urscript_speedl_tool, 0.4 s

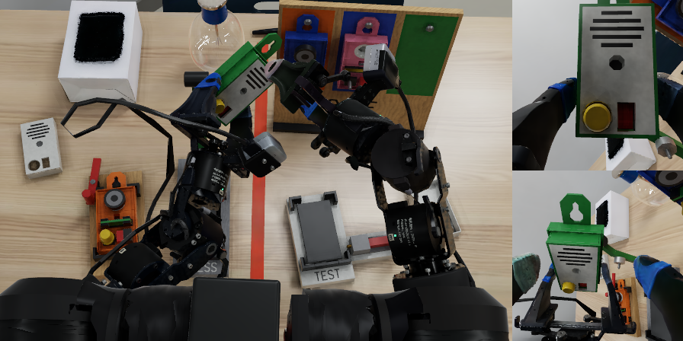R 39 737 464, -61 33 71, 49 87 2, 80. L -37 762 468, 20 -7 98, 49 87 -4, 60. Camera 1012, 0 91 42, 100 0 0

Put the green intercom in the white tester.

speedl(in_tool([0.004, -0.005, 0.000, 0.01, 0.00, 0.01]), a=5) # right
rq_move(31) # right
speedl(in_tool([0.023, 0.028, 0.012, 0.02, 0.06, 0.07]), a=5) # left
rq_move(202) # left
